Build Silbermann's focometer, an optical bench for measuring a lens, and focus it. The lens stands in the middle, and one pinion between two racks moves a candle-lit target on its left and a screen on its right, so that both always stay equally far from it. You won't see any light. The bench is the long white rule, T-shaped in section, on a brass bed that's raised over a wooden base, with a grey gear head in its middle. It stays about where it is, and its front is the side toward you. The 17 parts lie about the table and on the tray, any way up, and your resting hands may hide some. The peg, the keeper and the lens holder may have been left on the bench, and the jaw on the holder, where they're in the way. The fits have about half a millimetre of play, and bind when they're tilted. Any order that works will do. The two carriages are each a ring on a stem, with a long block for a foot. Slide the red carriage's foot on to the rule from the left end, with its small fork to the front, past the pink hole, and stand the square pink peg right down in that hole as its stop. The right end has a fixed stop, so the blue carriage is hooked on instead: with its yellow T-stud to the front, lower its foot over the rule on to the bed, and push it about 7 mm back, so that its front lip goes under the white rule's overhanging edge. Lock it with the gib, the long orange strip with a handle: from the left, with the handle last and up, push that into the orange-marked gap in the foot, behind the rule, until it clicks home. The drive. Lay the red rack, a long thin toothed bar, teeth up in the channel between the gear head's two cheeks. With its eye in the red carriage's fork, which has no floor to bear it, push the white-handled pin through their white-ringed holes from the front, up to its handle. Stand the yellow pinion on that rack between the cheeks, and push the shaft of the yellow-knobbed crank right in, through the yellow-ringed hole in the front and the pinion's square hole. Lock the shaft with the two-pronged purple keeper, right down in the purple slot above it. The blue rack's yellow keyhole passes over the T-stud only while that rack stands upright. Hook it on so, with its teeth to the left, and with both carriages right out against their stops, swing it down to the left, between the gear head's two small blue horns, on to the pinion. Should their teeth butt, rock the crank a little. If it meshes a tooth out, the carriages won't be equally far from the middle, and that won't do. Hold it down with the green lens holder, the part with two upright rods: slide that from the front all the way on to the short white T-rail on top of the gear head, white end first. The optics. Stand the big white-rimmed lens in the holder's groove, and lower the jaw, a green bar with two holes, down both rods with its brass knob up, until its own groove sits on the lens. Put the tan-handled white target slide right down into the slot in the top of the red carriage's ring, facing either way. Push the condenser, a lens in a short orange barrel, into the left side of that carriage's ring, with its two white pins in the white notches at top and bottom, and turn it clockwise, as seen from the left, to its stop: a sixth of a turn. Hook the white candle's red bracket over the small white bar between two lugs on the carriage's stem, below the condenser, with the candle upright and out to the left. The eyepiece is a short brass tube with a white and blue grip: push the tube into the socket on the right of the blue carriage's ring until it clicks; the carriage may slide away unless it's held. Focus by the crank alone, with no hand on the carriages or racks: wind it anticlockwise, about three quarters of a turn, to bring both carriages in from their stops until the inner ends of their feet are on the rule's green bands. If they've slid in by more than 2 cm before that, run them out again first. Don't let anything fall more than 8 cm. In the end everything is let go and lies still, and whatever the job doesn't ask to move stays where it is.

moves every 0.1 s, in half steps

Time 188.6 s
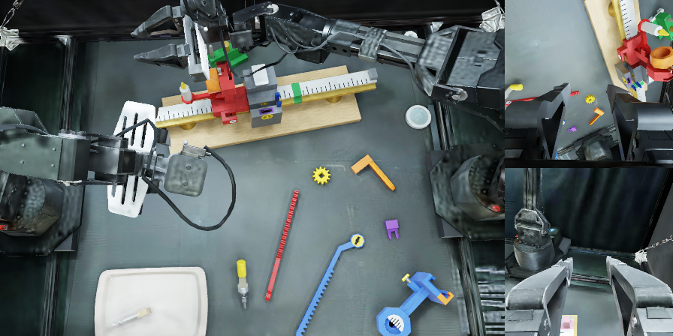C575 R445649343401509488487491599034 L461654297527593527518468593038

R437506483518518505500 L514452467477496473500
R429510484522522503500 L512446463475494471500
R441508483518516501500 L512450469479496475500
R446516463514514499500 L510446468477496475500
R446524457514514497500 L510440462473496471500
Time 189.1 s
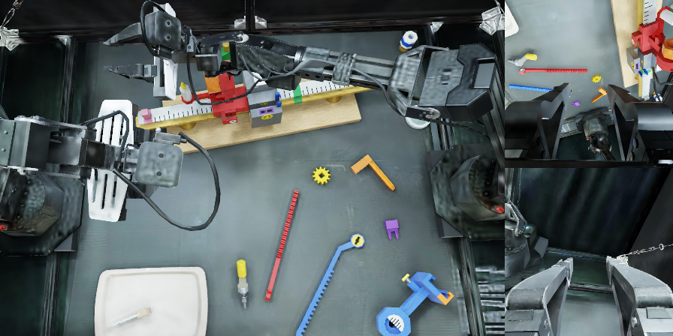C575 R432653340401510503501476597034 L461646290540591514510481598038

R456520462510512497500 L510446468479496475500
R463522442504506494500 L508446470479496475500
R471524432500504492500 L506444468477496475500
R473526433500504492500 L506442466475496475500
R482528425497502490500 L506444468479498477500
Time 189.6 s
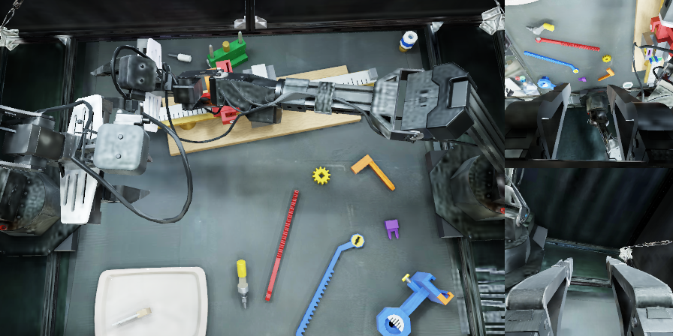C575 R425661330402517510505472596034 L459636285552585503503495600038

R488532421493500490500 L505448472481500479500
R494538422493498488500 L507450472481500481500
R495528440494498492500 L509460478487500485500
R497532436497496490500 L509466482489500487500
R500534428495496490500 L509470484491500488500
